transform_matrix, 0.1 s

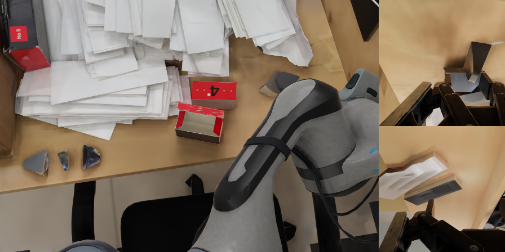R 353 -506 403, 51 -1 -86, -1 100 -2, 87. L 305 -264 22, 54 11 -83, -16 99 3, 42. Camera 6 -11 861, 32 0 -95, -13 -99 -5
right matrix: -0.861 -0.013 0.508 0.353 -0.019 1.000 -0.007 -0.506 -0.508 -0.016 -0.861 0.403; gripper: 0.087
left matrix: -0.825 -0.159 0.542 0.305 -0.118 0.987 0.109 -0.264 -0.552 0.026 -0.833 0.022; gripper: 0.042

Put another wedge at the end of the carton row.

right gripper: 0.088
left matrix: -0.826 -0.161 0.540 0.299 -0.119 0.987 0.112 -0.262 -0.551 0.028 -0.834 0.044; gripper: 0.002
